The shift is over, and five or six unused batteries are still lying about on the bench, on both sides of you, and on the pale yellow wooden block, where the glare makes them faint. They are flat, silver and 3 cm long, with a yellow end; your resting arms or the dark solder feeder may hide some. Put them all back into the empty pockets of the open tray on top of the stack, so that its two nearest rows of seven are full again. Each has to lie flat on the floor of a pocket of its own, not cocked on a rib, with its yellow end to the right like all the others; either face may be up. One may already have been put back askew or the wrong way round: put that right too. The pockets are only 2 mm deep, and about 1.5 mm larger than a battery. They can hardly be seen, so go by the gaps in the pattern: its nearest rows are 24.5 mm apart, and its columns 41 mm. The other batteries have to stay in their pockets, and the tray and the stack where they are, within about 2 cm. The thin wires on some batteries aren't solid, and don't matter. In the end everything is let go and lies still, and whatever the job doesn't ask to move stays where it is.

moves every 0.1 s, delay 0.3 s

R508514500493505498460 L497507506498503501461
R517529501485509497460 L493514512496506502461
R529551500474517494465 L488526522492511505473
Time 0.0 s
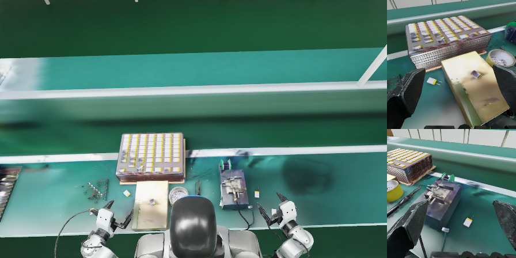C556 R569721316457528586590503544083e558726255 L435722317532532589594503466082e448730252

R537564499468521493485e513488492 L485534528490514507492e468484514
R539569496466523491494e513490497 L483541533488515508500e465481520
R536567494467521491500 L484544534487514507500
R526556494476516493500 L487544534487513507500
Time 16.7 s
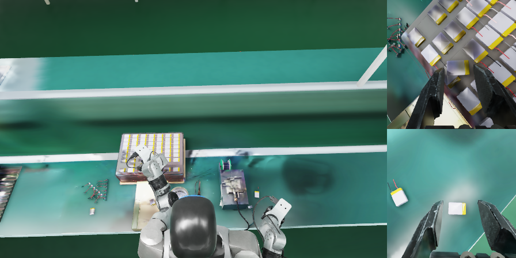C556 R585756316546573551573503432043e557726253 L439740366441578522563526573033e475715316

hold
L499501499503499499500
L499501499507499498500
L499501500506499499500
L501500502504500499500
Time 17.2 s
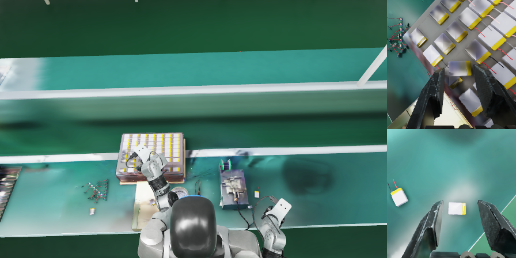C556 R585756316546573551573503432043e557726253 L438740366441578522562526574033e475716316

L503499503502501499485
L502500501501501499485
L502501501501501500490
L502501501500501500491
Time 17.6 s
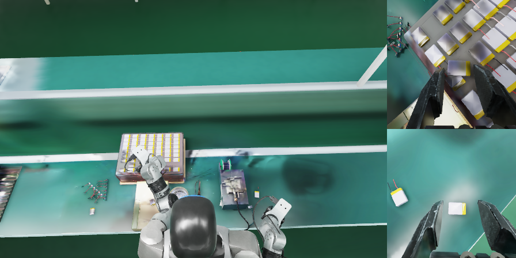C556 R585756316546573551573503432043e557726253 L437741365441577525561522576031e475717315

L502501501500500500491
hold
hold
L501498501
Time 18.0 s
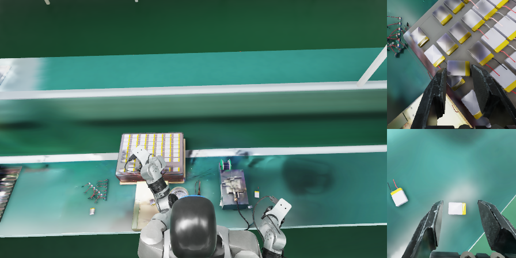C556 R585756316546573551573503432043e557726253 L437741365441577526561522576028e475717314

L501495501
L500493501
L500492500
L498490504506505501490
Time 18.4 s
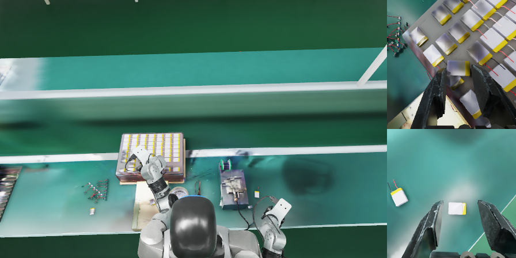C556 R585756316546573551573503432043e557726253 L438740366441577526561521576028e475717315

L497488507512510503490
L495483515520522504490
L496479521525532504490
L500484516520542501490
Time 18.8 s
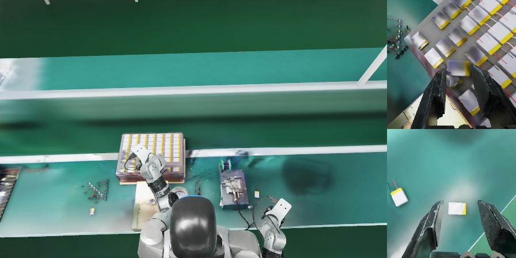C556 R585756316546573551573503432043e557726253 L437737367442575532564518574028e472718314

L509492508512548498490
L517503498502547494490
L520511490495543493490
L515513490494530494490
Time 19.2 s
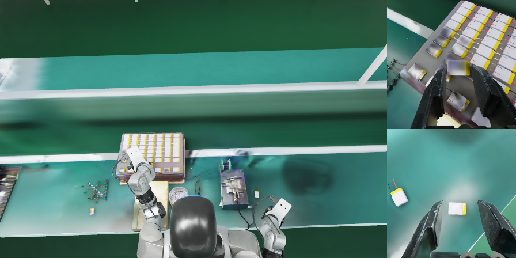C556 R585756316546573551573503432043e557726253 L434733371456563564586508551028e458724307

L507513492496519496490e465483475
L505507498499508496490e482490485
L498500500501501497490
L499496502502499497490
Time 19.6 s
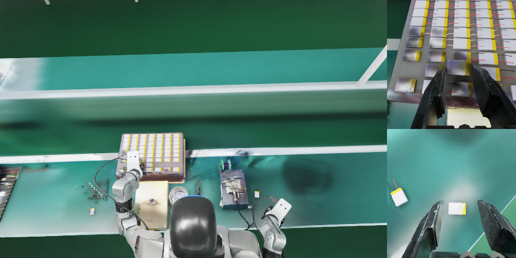C556 R585756316546573551573503432043e557726253 L440737368492568573600506506028e438721297

L492494502503497499490
L491494501502497499490
L490494501502496499490
L491495500502497499490
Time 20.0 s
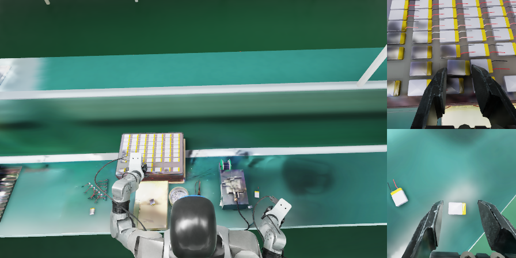C556 R585756316546573551573503432043e557726253 L443740367499570572600503498028e434719294

L495497500
L498499500
L499498501
hold
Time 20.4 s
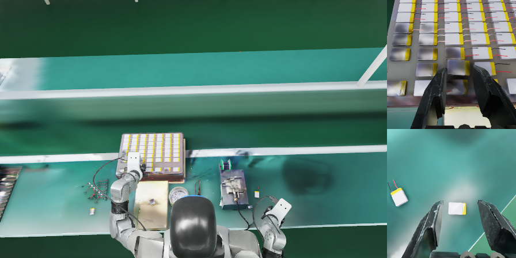C556 R585756316546573551573503432043e557726253 L441738367497569572600502501028e434719294

hold
hold
hold
L499502500500496501490
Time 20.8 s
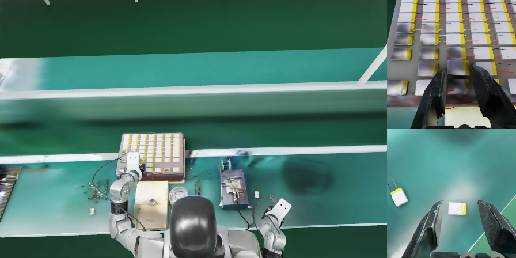C556 R585756316546573551573503432043e557726253 L441738367498568573600502501028e434719294

L499505500499492501490
L500507499499494501490
L501506499e498499496
L500504500e493495494
L503504501
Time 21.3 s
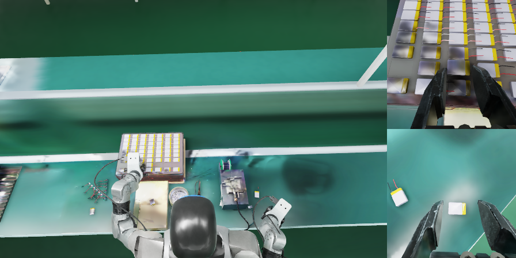C556 R585756316546573551573503432043e557726253 L440739368493568573600502507028e435720294

L505505500
L503503499
L502503499
L502502499
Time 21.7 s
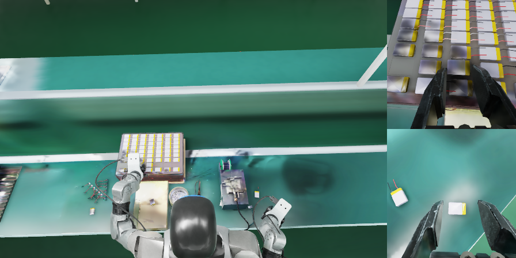C556 R585756316546573551573503432043e557726253 L440740368492568573600504508028e434720293

L502502499
L502502500
L501502500
hold
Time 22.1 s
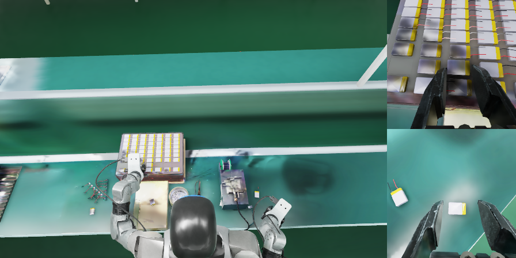C556 R585756316546573551573503432043e557726253 L440740368492568573600503508028e434720293

hold
hold
R498505500 L500499500500500500514
R496511499 L500500500500500500505
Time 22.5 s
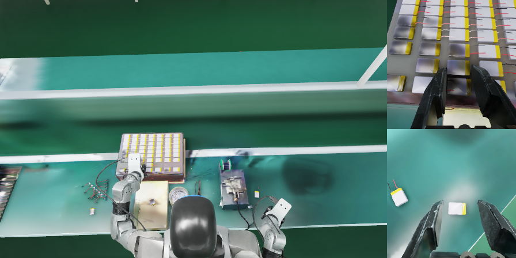C556 R585756316546573551573503432043e557726253 L440741368492569572600503508028e434720293

R496517499 L500499500
R498519500
R499515501 L500495500
R500512500 L500492500e494492501
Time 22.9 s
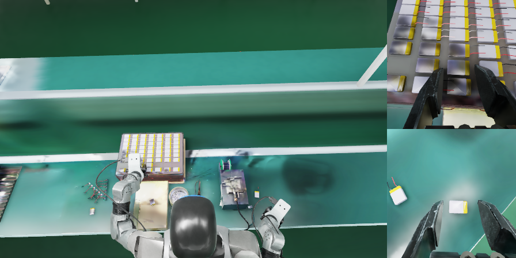C556 R584758316546573551573503431043e556726253 L440741368492569572600503508035e434720293

R500507500 L500488500e493490502
R500504500 L501487500
L501485500501499499510
L497485498501497500510
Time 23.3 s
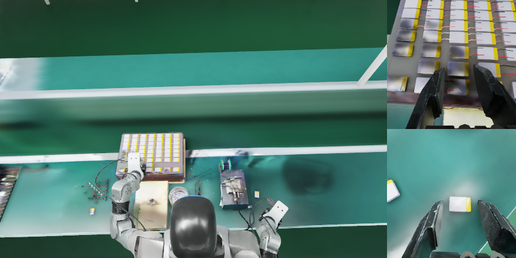C556 R584763316546573551573503431043e555726252 L440739368492568572600504508033e434719294

R499500500500501499475 L485485495502490500507e493493496
R499500500500501499475 L477485493504485499500e493495492
R499500500500500500485 L459489486506473498500
R499499501500499500491 L446493481508464497500
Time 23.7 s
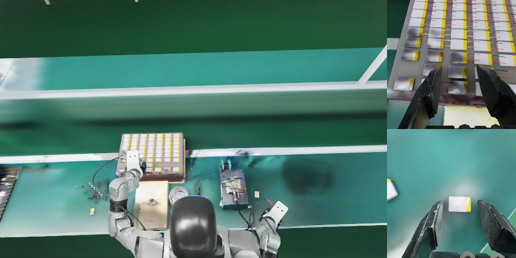C556 R584764316546573551573503431038e554726252 L439734368490568573599504510042e433717294

R498490502500499500491 L433498471507456498500
R498481503500499500491 L428502464506453499500
R493469511503498500490 L429512455503453499500
R488463520506496501490 L432518450500453500500
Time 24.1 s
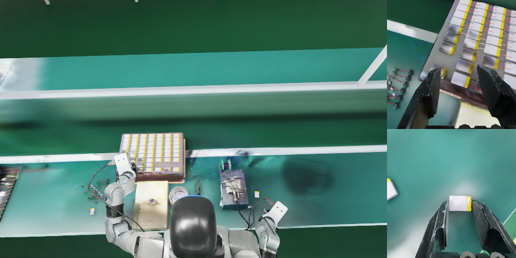C556 R584764315546573551573502431028e554727253 L421732362463564567588501548043e432719289

R474460535510492501490 L438528445497453499500
R464459545512488502490 L443534442496454499500
R452461551513485502490 L452537443496457500500
R446464552512484502490 L459536445496459501500e515513500
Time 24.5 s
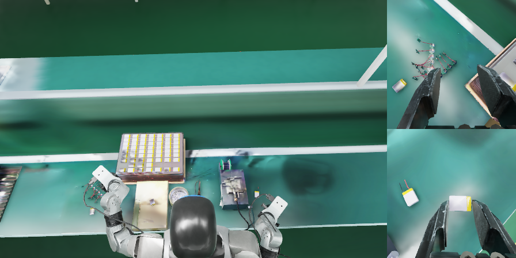C556 R581754320545570555575505434028e556728256 L400737348438565544556498583043e434724284

R441468550511483502490 L472532459496469502500e514511503
R438469549510483503490 L480528469497478503500
R433476545507482503490 L487514483498490504500
R429481543504482502490 L493505492498496503500
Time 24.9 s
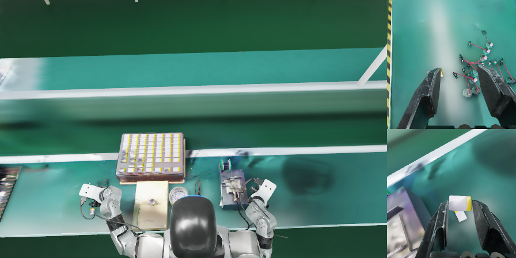C556 R567740338534560573584516448028e557731271 L385751330427568506510501600043e438728283

R424489539499482501490 L496499496498499503500
R423494536497482499490 L497498497498500502500
R419501531494483498490e457488539 L497497499
R418504527492484496490e453485534 L498497499
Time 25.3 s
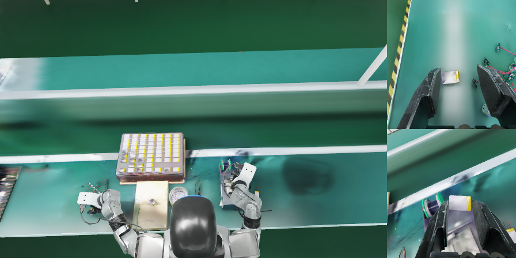C556 R545730354516552584592523468028e551731289 L381757324427568495496503600043e441729284

R416505520491485495490 L498498499
R417506515491485493490 L499499499
R415506507491488492490 Le504503503
R414504501491489491490 Le505503503
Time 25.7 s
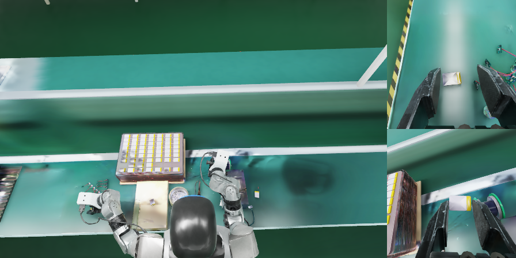C556 R518729364500558582596522484028e537727302 L380756323426567494495503600043e441729284

R420504493492491491490e449468505
R428504489493493490490e453465500 L499498500
R444506488496495490490
R459506491498497490490
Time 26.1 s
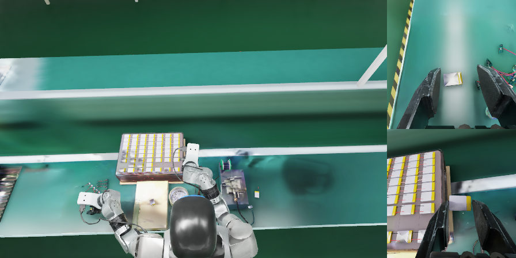C556 R490730366493567574599514496028e522718309 L380756323425566494496505600043e441730284

R472512493499498494490
R480513495500498496490
R489508498
R492498500503499499490
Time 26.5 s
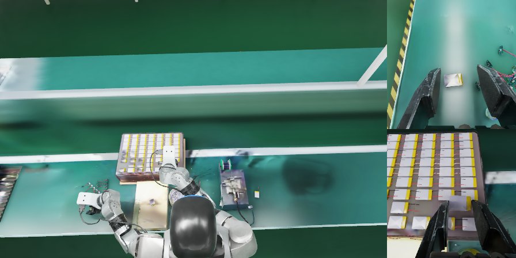C556 R471733362496573568600504501028e510708309 L380756323425566494496505600043e441730284

R493492500504498500490
R493491500504498500490
R493490500504498499490
R493491500503498499490
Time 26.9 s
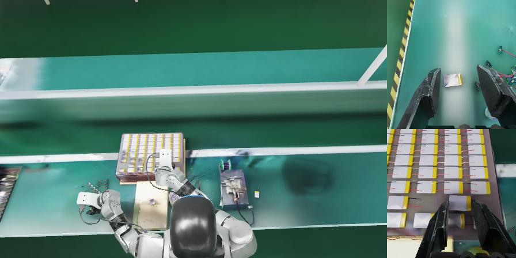C556 R469738361498575566600502500028e508706309 L380756323425566494496504600043e441730284

R496494500
R498497500
R499497500
hold
